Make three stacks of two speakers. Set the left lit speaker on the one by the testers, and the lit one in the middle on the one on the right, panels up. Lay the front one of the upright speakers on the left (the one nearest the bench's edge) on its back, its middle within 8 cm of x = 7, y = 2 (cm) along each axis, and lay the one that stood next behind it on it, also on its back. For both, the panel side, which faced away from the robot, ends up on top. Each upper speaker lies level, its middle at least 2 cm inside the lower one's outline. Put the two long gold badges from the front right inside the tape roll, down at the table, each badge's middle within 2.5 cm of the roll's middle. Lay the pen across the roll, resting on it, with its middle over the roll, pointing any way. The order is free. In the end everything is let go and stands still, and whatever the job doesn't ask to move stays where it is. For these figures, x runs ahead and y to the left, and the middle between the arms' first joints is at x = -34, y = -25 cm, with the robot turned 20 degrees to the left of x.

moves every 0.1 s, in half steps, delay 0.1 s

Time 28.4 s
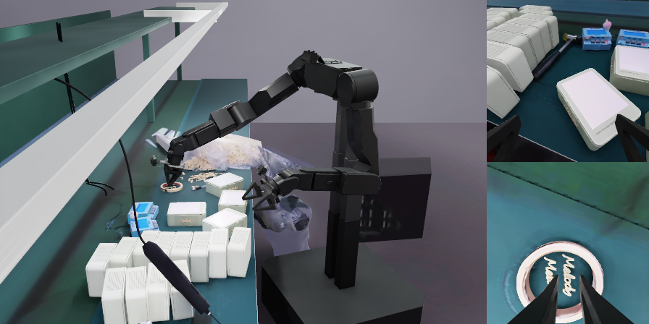C520 R416709740476597491465500594022e490633782 L502684636415539466464503593099e618677668

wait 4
R502490501
R502480501
R515470501498492499500
R526470510496488499500
R547480528497486497506
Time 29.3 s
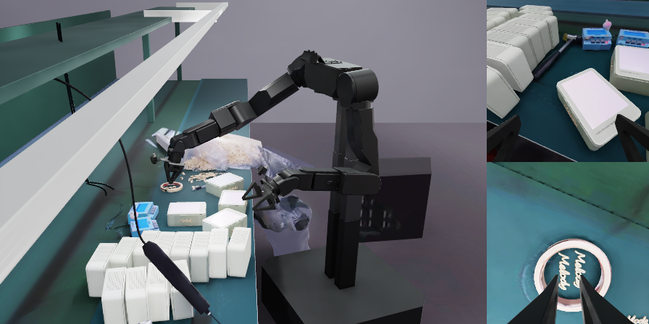C520 R418705737477597489461501592022e490633784 L502684636415539466464503593099e618677668

R569490525496482494506
R553492511495486496500
R550492508496486499500
R560492509495484496500
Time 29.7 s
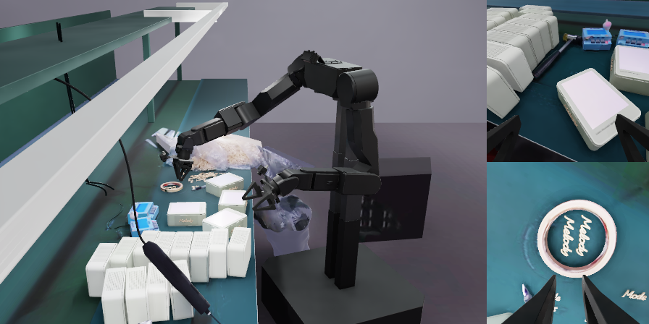C520 R429703741483597486453504588027e495637798 L502684636415539466464503593099e618677668

R573498520496482494500
R575504528498482495500
R574496519496482494500
R569494515496482494500
